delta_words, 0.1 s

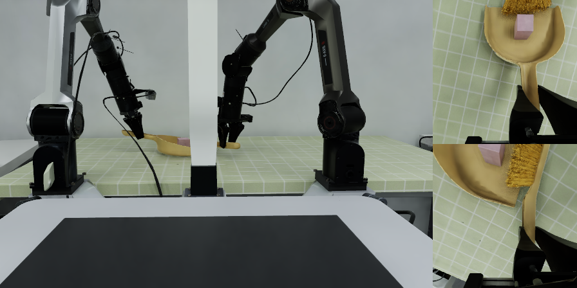R 31 200 1060, -11 98 17, 86 1 51, 22. L -233 183 1115, 31 95 8, 28 -1 -96, 28. Camera 246, 0 19 98, 100 0 0

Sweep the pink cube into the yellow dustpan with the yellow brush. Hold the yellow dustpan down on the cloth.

R right 68 up 17 away 9 tipnear 1 ccw 1 close 22 L right 0 tipaway 0 close 28
